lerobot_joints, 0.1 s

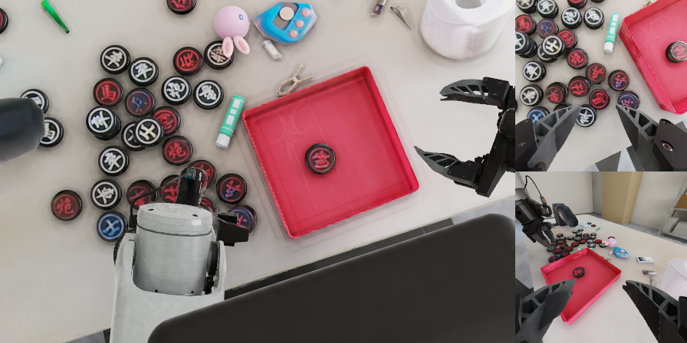R joints -120 -52 82 -69 19 -36 39, 218 -264 126, 57 67 -47, 76 -65 0, 78. L joints 116 -92 -74 -89 22 48 -10, 208 71 48, 24 -11 -97, -42 -91 0, 55. Camera 86 22 1075, 15 -5 -99, -30 -95 0
{"right_j1.pos": -120.1, "right_j2.pos": -51.7, "right_j3.pos": 81.7, "right_j4.pos": -68.5, "right_j5.pos": 18.8, "right_j6.pos": -35.6, "right_j7.pos": 39.0, "right_grip.pos": 98, "left_j1.pos": 115.9, "left_j2.pos": -92.1, "left_j3.pos": -73.7, "left_j4.pos": -89.3, "left_j5.pos": 21.5, "left_j6.pos": 48.3, "left_j7.pos": -9.8, "left_grip.pos": 70}

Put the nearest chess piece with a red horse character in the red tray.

{"right_j1.pos": -120.1, "right_j2.pos": -51.7, "right_j3.pos": 81.7, "right_j4.pos": -68.5, "right_j5.pos": 18.9, "right_j6.pos": -35.6, "right_j7.pos": 39.1, "right_grip.pos": 99, "left_j1.pos": 114.8, "left_j2.pos": -92.6, "left_j3.pos": -74.1, "left_j4.pos": -86.8, "left_j5.pos": 21.5, "left_j6.pos": 46.9, "left_j7.pos": -9.7, "left_grip.pos": 72}
